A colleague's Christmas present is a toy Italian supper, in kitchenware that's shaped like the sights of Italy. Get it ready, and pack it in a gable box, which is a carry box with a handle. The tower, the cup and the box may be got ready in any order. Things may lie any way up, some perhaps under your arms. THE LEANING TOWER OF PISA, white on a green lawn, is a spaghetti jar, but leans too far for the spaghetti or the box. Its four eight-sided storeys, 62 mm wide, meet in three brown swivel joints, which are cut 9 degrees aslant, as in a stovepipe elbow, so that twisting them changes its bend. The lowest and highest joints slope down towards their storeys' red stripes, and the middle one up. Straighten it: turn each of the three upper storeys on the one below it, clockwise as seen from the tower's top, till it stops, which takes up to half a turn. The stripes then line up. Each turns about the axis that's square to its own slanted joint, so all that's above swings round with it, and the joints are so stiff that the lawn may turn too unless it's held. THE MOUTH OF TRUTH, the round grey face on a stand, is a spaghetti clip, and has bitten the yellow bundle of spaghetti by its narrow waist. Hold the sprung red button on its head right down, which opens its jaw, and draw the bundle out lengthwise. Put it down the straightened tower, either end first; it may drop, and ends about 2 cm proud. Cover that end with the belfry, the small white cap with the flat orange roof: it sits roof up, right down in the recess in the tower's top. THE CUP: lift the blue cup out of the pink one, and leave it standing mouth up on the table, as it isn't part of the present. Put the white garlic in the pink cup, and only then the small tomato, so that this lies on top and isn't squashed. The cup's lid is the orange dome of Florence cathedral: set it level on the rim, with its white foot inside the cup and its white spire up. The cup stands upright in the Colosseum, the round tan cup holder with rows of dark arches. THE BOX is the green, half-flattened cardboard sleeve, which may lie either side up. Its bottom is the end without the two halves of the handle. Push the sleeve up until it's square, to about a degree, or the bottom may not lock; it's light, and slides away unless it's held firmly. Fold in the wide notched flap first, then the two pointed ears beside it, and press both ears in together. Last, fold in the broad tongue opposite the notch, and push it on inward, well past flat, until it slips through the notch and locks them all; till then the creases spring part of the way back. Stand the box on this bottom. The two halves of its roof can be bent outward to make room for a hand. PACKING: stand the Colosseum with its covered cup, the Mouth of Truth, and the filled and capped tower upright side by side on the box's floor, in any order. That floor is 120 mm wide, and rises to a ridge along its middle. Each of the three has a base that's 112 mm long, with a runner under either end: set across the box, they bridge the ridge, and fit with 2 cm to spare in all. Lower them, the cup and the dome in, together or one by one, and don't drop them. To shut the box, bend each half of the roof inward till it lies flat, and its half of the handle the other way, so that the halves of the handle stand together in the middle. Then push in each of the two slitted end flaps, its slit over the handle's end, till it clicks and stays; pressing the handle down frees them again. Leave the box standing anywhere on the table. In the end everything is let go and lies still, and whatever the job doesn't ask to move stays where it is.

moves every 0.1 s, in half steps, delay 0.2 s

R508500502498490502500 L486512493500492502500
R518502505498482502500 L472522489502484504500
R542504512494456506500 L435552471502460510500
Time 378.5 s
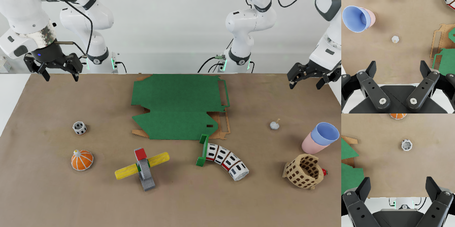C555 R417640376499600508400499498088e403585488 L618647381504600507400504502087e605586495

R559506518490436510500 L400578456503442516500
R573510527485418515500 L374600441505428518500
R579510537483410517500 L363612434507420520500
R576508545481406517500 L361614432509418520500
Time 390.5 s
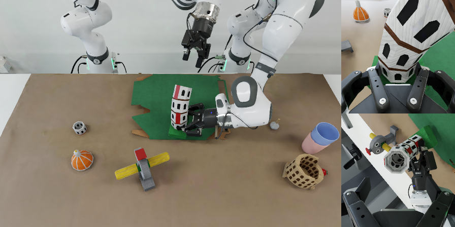C555 R523650407474560425562570534088e427589492 L512698378412544516516496599064e614606459

L487486479494498504490
L487486479496496504490
L487486479496496504490
L489488482498496504490
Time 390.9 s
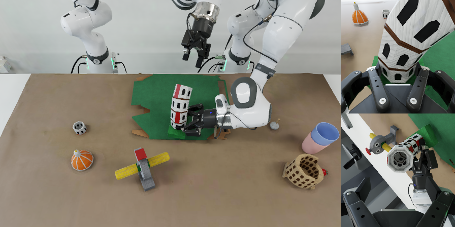C555 R523650407474560425562570534088e427589492 L512698378411544516517498599064e615606458

L493492486
L494498492
L496502496
L498504498
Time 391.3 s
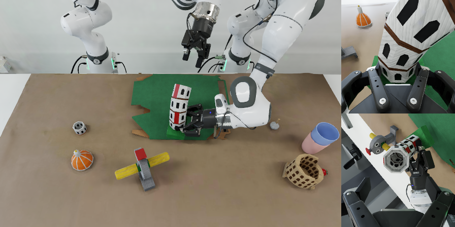C555 R523650407474560425562570534088e427589492 L511696375411543514515500599064e615606458

hold
hold
hold
hold
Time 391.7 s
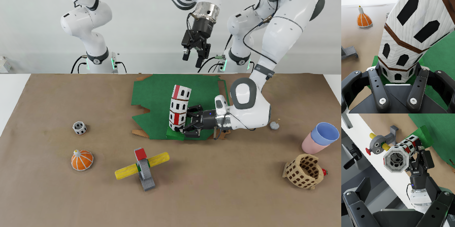C555 R523650407474560425562570534088e427589492 L510697375410542514515499599064e615607457

hold
R496504494
R492510488
R485524469500498498500
R478534455
R470542443498496498500
R466544437
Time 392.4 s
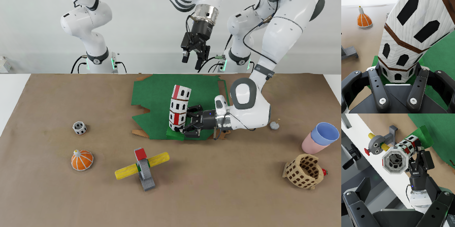C555 R522653404475561425563569535088e426589491 L510697375410542514515499599064e615607457

R468542439496496500500
R472538443
R480534449
R486532451
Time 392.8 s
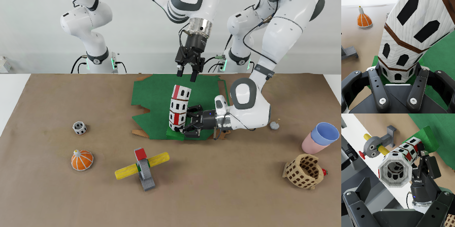C555 R517661395476562426563569537088e425589489 L510697375410542514515499599064e615607457

R494526460
R501522468
R509516478
R513510486
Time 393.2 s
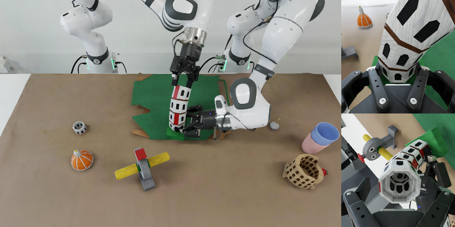C555 R513665389476562425562569537088e425589487 L510697375410542514515499599064e615607457

R514506489
R512504490
R512504490
R512504490
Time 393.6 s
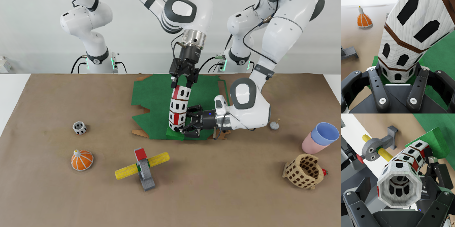C555 R513666388476562425562569537088e425589487 L510697375410542514515499599064e615607457

R512504492
R512504494
R510500496
R510496498
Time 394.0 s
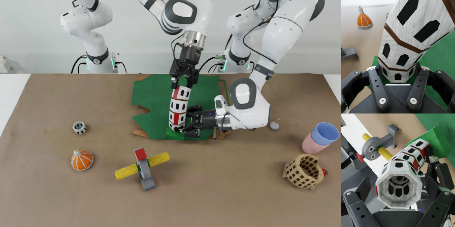C555 R513667387476561424562569536088e425590486 L510697375410542514515499599064e615607457

R508494498500500498460
R506494500500500500460
R502498502500500500460
R500500502500500500460
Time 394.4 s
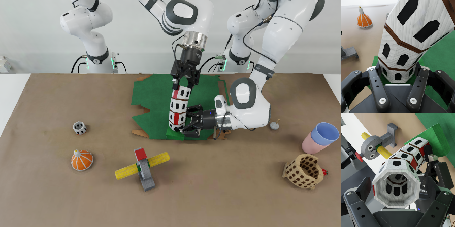C555 R514666387477561424563569536071e426590485 L510696375410542514515500599064e615607457

R498502504500500500460
R498502504500500500460
R498502504500500500460
R498502504
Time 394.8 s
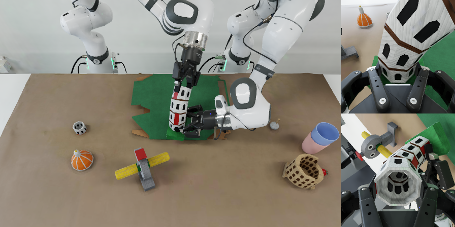C555 R515666387477560424563569536063e426590485 L510697375410542514515500599064e615607457

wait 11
R498500500498508494490
R498500500498514488490
R498500500495532470490
R500498498492546456490
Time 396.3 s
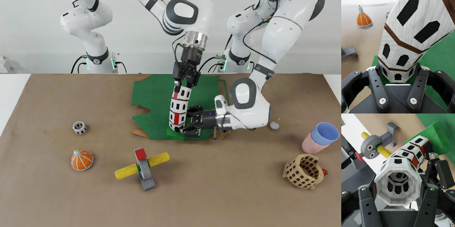C555 R515666387477560424565568534063e426590485 L510697375411543514515499599064e615607458

R502498496492558444490 L502496498
R502500496492566438490 L502498496
R504502494495570434490 L504500496
R506502492495570432490 L504502496
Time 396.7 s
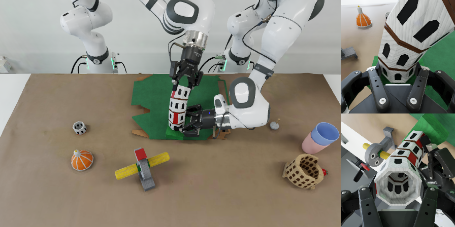C555 R514666387475562425586549511063e426590485 L510696376411543514516500599064e614607458

R508504492495570432490 L504502496
R508502492495570430490 L504502496
R508502494495572430490
R508502494495572430490
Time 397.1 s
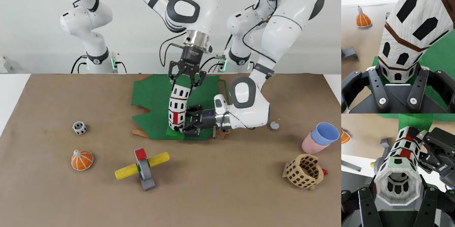C555 R513666387473567431596515477063e426591484 L510697376411543514515500599064e614607458

R508502494495570430490
R510502494495570430490
R510502496495568428490
R508502496495568428490
